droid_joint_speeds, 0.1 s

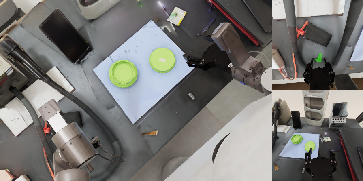R joints -48 12 -2 -102 4 -1 0, 254 -235 105, 79 10 -60, 12 -99 -2, 70. L joints 4 21 36 -90 -82 56 62, 237 169 17, 0 0 -100, -5 -100 0, 45. Camera 136 79 1041, 14 -12 -98, -65 -76 0

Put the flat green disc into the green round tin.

[0.00, 0.00, 0.00, 0.00, 0.00, 0.00, 0.00, 0.00, -0.02, 0.00, 0.02, 0.03, 0.03, -0.01, -0.02, 0.37]
